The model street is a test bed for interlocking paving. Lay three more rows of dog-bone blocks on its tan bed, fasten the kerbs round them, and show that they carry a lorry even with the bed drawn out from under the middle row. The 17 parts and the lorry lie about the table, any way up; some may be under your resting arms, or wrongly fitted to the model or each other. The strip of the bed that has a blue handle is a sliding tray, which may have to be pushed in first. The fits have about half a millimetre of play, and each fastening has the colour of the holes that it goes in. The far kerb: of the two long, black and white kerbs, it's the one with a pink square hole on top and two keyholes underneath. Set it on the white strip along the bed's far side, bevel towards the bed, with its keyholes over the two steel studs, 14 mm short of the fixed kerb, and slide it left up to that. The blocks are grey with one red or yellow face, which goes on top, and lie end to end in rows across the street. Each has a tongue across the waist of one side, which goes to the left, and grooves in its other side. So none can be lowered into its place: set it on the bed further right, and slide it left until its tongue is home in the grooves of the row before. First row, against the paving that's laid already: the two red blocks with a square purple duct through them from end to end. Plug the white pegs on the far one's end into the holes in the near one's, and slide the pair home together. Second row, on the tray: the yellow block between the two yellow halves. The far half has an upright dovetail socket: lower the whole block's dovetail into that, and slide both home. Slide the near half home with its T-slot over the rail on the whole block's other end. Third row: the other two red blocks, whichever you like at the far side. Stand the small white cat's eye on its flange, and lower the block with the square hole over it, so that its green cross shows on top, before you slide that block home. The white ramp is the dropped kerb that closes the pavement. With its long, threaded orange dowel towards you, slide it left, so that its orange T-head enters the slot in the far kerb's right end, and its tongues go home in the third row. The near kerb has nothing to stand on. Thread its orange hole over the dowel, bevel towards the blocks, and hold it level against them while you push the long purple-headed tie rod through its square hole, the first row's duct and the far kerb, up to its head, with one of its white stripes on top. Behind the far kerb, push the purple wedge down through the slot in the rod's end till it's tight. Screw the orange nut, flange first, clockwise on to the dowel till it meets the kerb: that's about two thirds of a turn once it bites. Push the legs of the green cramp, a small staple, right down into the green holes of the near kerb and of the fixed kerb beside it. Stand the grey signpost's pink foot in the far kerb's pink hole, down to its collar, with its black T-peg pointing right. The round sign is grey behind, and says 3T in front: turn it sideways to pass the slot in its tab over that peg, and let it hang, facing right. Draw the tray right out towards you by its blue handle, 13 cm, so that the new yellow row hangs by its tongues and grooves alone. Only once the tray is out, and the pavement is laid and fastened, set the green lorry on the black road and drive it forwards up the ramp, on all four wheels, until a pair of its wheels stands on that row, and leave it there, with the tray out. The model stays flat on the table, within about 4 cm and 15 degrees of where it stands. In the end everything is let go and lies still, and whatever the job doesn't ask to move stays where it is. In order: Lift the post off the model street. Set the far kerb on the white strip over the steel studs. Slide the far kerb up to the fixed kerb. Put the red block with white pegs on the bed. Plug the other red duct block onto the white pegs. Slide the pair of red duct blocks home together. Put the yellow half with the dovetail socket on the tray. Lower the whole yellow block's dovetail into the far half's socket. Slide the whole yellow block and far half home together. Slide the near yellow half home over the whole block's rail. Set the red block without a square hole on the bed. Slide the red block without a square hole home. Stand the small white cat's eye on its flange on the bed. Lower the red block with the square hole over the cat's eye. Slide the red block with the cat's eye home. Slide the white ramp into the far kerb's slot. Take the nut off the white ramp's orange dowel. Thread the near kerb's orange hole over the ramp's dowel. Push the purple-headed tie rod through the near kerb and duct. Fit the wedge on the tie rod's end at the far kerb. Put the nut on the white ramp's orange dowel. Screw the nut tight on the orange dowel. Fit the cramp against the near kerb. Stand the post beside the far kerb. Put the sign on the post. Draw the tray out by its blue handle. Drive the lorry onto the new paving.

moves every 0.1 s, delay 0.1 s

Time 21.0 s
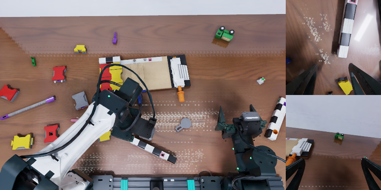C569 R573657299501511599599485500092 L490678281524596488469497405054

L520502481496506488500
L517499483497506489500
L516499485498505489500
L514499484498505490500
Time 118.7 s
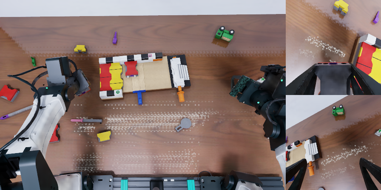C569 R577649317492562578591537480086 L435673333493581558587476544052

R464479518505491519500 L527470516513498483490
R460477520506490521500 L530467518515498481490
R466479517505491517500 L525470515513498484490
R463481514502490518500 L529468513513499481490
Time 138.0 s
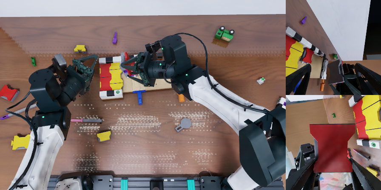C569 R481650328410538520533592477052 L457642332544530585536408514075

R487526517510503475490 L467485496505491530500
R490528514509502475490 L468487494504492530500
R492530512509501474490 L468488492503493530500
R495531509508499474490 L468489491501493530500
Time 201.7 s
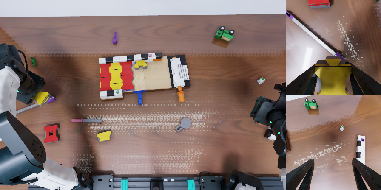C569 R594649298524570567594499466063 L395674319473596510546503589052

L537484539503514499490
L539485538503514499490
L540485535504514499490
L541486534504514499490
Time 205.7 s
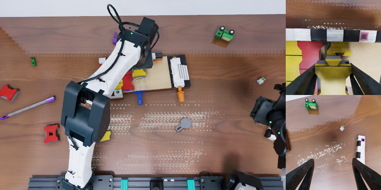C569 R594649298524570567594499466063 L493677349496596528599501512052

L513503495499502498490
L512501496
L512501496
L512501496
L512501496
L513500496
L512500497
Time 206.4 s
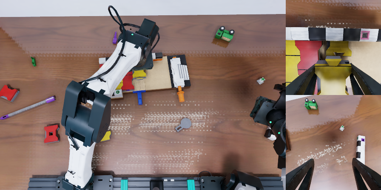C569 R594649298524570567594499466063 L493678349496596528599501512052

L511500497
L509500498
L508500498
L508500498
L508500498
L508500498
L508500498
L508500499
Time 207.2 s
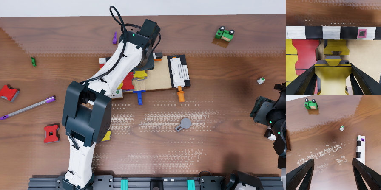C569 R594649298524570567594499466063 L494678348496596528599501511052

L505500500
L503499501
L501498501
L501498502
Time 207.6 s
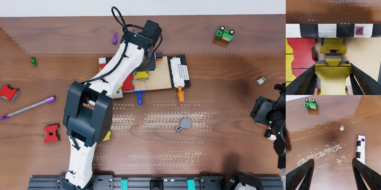C569 R594649298524570567594499466063 L496679348497596527600500510052

L501498501
L501498501
L501498502
L501498502
L501498502
L501498501
L501498502
L501500502
L500503502
L500505502
L499507500
L497509498
L497510498
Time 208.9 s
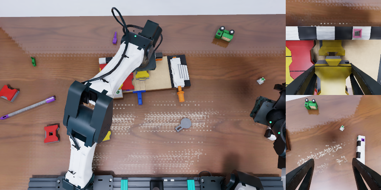C569 R594649298524570567594499466063 L496679349498596529600499510052

L497508499
L498505499
L498503499
L498502499
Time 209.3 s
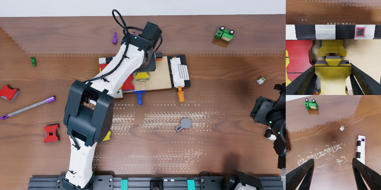C569 R594649298524570567594499466063 L496681348498596528600499510052

L498502499
L498502499
L498502500
L498501500
L498501500
L498502500
L498501500
L498501500
L498501500
L499501499
L499504499
L499506499
L499507499
L499508499
L499508499
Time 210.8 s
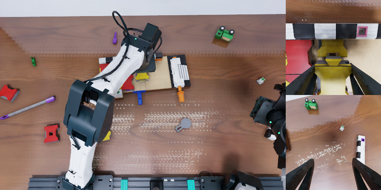C569 R594649298524570567594499466063 L496683348498596528600499510052

L499509499
L499508498
L498508497
L498508496
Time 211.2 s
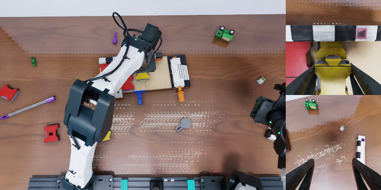C569 R594649298524570567594499466063 L496683349499596529600498510052

L498508496
L498508496
L498508496
L498508496
L498508496
L498507496
L498508496
L498508496
L498508496
L498508496
L497510494
L496512492497500502490
L495515490496500503490
L495514491496500503490
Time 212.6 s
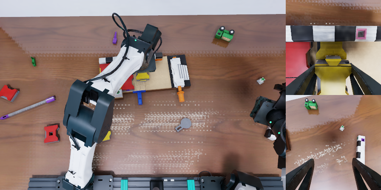C569 R594649298524570567594499466063 L496683349499595530599498510052

L495514491496500503490
L496514491495500503490
L496514491495500503490
L496514491495500503490
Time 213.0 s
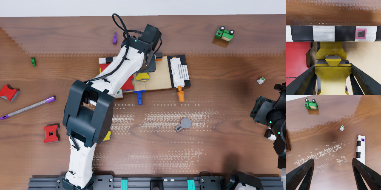C569 R594649298524570567594499466063 L496683349499595531599498510052

L496514491495500503490
L496514491495500503490
L496514491495500503490
L496514491495500503490
L496514491495500503490
L496514491495500503490
L496514491495500503490
L496514491495500503490
L495513493496499502490
L493513495496499502490
L494512496496499502490
L494511498496499502490
L496510499496500502490
L496509500496500502490
L497509502497500501490
L497508503
L497510502
L498512502
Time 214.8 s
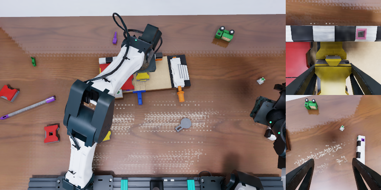C569 R594649298524570567594499466063 L496683349499595530599498510052

L499514500
L499517500
L499517499
L498517499497500501490
L498517499497500501490
L498517499497500501490
L499517498497500501490
L498517499497500501490
L498517499497500501490
L498517499497500501490
L498517499497500501490
L498517498497500501490
L498517499497500501490
L499517498497500501490
L498516499497500501490
L496516499497500501490
L494515499497500501490
L492514499497500501490
L491513499497500501490
L491513499497500501490
L492513499497500501490
L492513499497500501490
L492513499497500501490
L492513499497500501490
L491513499497500501490
L492513499497500501490
L492513499497500501490
L492513499497500501490
L492513499497500501490
L492513499497500501490
L492513499497500501490
L492513499497500501490
L494513499497500501490
L497513498497500501490
L499513499497500501490
L500513499497500501490
L502513499497500501490
L503513499497500501490
L502513500497500501490
L501513500497500501490
L501512500497500501490
L501512500497500501490
L501512500497500501490
L501513500497500501490
L501513500497500501490
L501512500497500501490
L501512500497500501490
L501512500497500501490
L501513500
L501513500
L501513500
L500507501
L499503501498500501490
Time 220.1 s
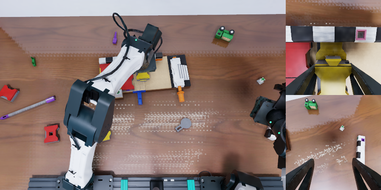C569 R594649298524570567594499466063 L496683349499595530599498511052

L499498501
L498493501
L499488502500500500490
L500483503
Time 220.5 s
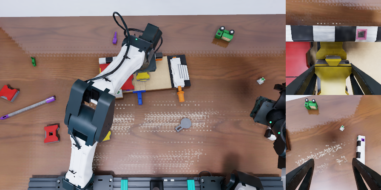C569 R594649298524570567594499466063 L496683349498596529599499511052

L501479504
L501476505503500498490
L502479506504500498490
L502483504503501499490
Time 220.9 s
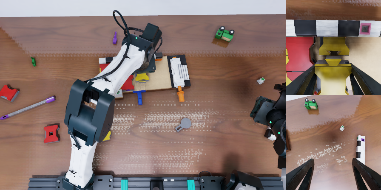C569 R594649298524570567594499466063 L495682347497597526599501511052

L501484502
L501484503503501499490
L500484503503501499490
L500484503503500499490
L501484503503500499490
L501484503503501499490
L500484504503501499490
L500484504503501499490
L500484503503500499490
L501484503503500499490
L500484503503500499490
L500484504503501499490
L500484503503501499490
L500484503503501499490
L501486503503500499490
L501489503503500499490
L501491503503500499490
L501493503503501499490
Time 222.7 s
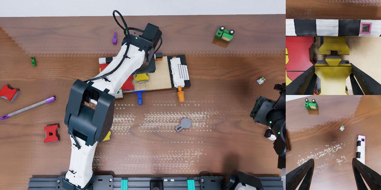C569 R594649298524570567594499466063 L495683347496597526599501511052

L501493504503500499490
L501494504
L501493504
L501492503
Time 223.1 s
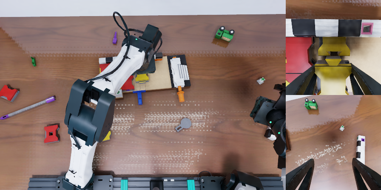C569 R594649298524570567594499466063 L495684347497596526599500511052

L501491503
L501491503
L501491503
L501491503
L501491503
L501491503
L501491503
L501491503
L501492503
L501492503
L501492503
L501494503
L501496503
L501496503
L501496502
L501496502
L501496502
L501496502
L501496502
L500496502
L500496502
L500496502
L500496502
L500496502
L500496502
L500496502
L499496502
L499496502
L499496502
L500496502
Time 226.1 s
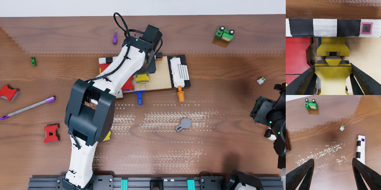C569 R594649298524570567594499466063 L496684347497596527599500511052

L500496502
L500496502
L499495502
L499496502
L499496502
L500496502
L500496501
L500496501
L500496502
L499496502
L499495502
L500495502
L500495501
L500496502
L499495502
L499495502
L500495502
L500495502
L500495502
L500495502
L500495502
L500496502
L500495502
L500496502
L500496501
L500496501
L500496501
L500496501
L500496501
L500497501
L499497501
L499497501
L500497501
L500497501
L500497501
L500497501
L500497501
L500498501
L500498501
L500498501
L500498501
L499497501
L499500501
L500503501
L500506500
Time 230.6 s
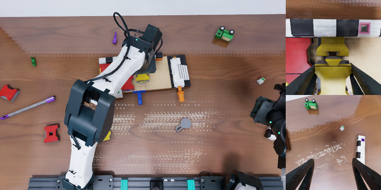C569 R594649298524570567594499466063 L496683348497596527599500511052

L500509500
L499507500
L499506500
L499505500
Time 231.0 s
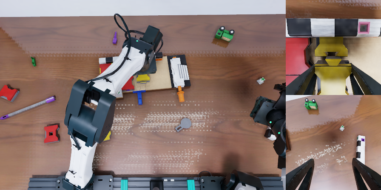C569 R594649298524570567594499466063 L497684348498596528599499510052

L498505500
L498505500
L499505500
L499505500
L498505500
L498505500
L499505500
L498505500
L498505500
L498505500
L497505502
L495504504
L495504506
L495504508
L495503509
L495503511
L495504511
L494507511
L496511510
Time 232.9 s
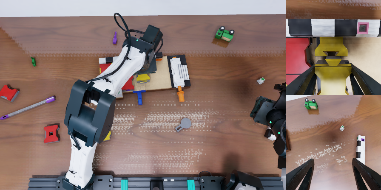C569 R594649298524570567594499466063 L497684348498596528599499510052

L497513508
L497514508
L497514508
L497514508
L496514508
L496514508
L496514508
L496514508
L496514508
L496513507
L496512507
L496512507
L496512507
L496512507
L496512507
L496512507
L496512508
L496512507
L496512507
L493511508
L490510508
L490509508
L489508508
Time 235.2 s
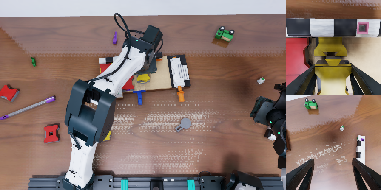C569 R594649298524570567594499466063 L497684348498596528599499510052

L489508508
L489508508
L489508508
L489508508
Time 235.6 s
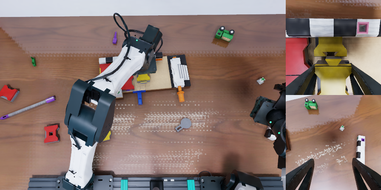C569 R594649298524570567594499466063 L497684348499596527599498510052

L489508508
L489508508
L489508508
L488508508
L489508508
L489508508
L488508508
L488508508
L488508508
L491508507
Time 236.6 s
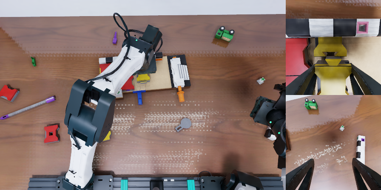C569 R594649298524570567594499466063 L497684348499596527600498509052

L494508507
L496508507
L497508508
L499508508
L500508508
L500507508
L500507508
L500507508
L500507508
L500507508
L499507508
L498505508
L498505508
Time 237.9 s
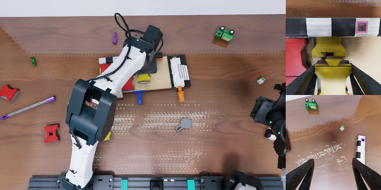C569 R594649298524570567594499466063 L497685348499596527600498509052

L498505508
L498505508
L498505508
L498505508
L498505508
L498505508
L498505508
L496507508
L494509508
L493510508
L492513508
L491516506
L490516505
L489515503499499503490
L488514502499499503490
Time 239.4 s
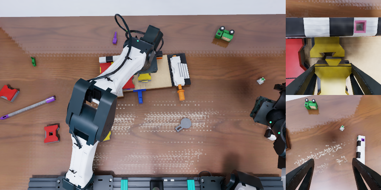C569 R594649298524570567594499466063 L498685349500596529600497509052

L489514502499499503490
L488514502499499503490
L488513502499499503490
L488513502499499503490
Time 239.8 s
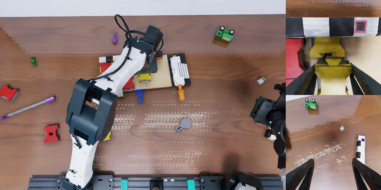C569 R594649298524570567594499466063 L498686349501596529600497509052

L488512502499499503490
L488512502499499504490
L488512502499499504490
L488512502499499503490
L488512502499498503490
L488512502499499504490
L488512502499499504490
L488512502499499503490
L486514502498498504490
L485517501498498504490
L485517501498498504490
L483520501497498505490
L481521501496497505490
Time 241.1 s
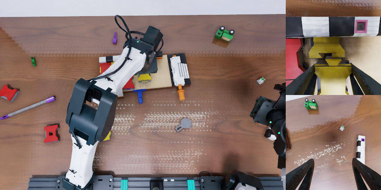C569 R594649298524570567594499466063 L498686349501596529600497509052

L481521501496497505490
L482520501497497505490
L482517501497497505490
L482516501497498505490
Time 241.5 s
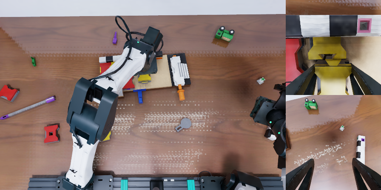C569 R594649298524570567594499466063 L498687349500596528600497509052

L482516501497498505490
L482516501497498505490
L482516501497498505490
L482516501497498505490
L483514501498498505490
L484513501498497504490
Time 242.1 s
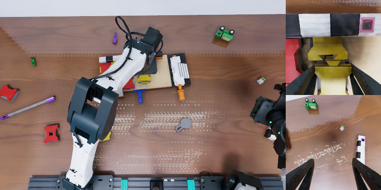C569 R594649298524570567594499466063 L498688349500596528600498509052

L484513501498497504490
L484513501498497504490
L483513501498497504490
L484513501498498504490
L484513500498497504490
L484513501498497504490
L484513501498497504490
L484513501498497504490
L484513501498497504490
L500500500500500500490
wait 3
L499501500500500500514
L499500500500500500514
L499501500500500500512
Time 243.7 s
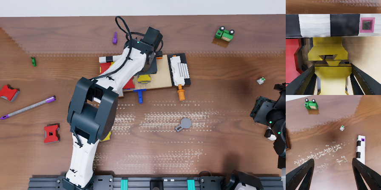C569 R594649298524570567594499466063 L498688350500596529600497509059

L499503493497500500500
L499503493496500500500
L499503493496500500500
L499488493497501500500
L499473493497501500500
L502464493496504500500
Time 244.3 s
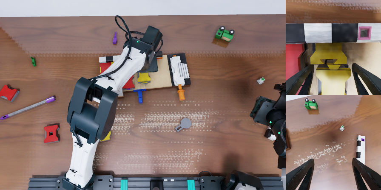C569 R594649298524570567594499466063 L497686351498595530599498510065

L506459494497507499500
L510471494497515500500
L512486492495522501500
L513496489493527502500
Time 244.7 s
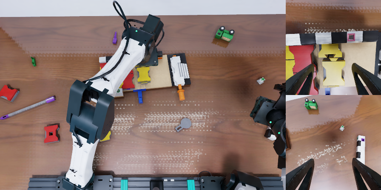C569 R594649298524570567594499466063 L497675352498595531600501504065

L515503487491529502500
L516509486490531502500
L517514485489531503500
L517513484489532502500
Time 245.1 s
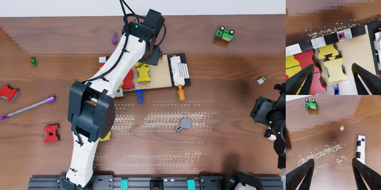C569 R594649298524570567594499466063 L499672353501596529598505480065

L517511485489532501500
L518510484490532501493
L518510484490532500493
L518511483490532500500
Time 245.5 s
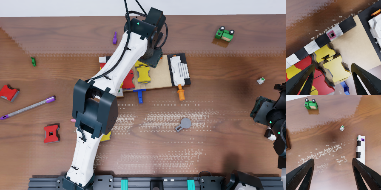C569 R594649298524570567594499466063 L501673352503597525588509454060

L518511483490532499500
L518511483491532499500
L518511482491532499500
L518510482491533498500
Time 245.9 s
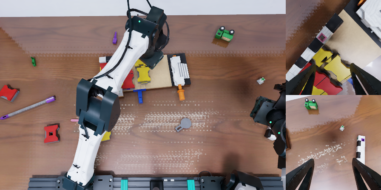C569 R594649298524570567594499466062 L503673352506598521572510432058

L518510481491533498500
L519510481491533497500
L518510481491532497500
L518510481491532497500
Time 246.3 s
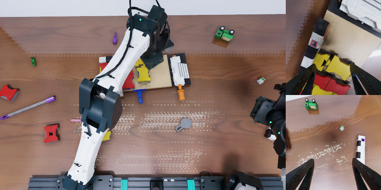C569 R594649298524570567594499466062 L505673351509598516550509414058

L518510480491532496500
L518514480492531496500
L518518480492531495500
L516526480492523496500
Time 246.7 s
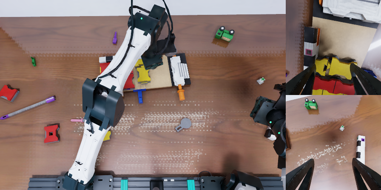C569 R594649298524570567594499466062 L507674350512599512525508404058

L515535481491516496500
L509540478489509497500
L506537479489506497500
L502526478490504497500
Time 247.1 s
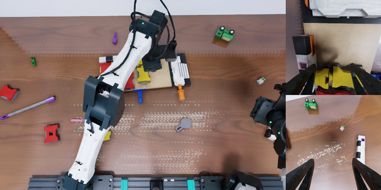C569 R594649298524570567594499466062 L508682351514599510513509401058

L499515479491504496500
L496507480491503496500
L495498483493503495500
L494495484494503495500
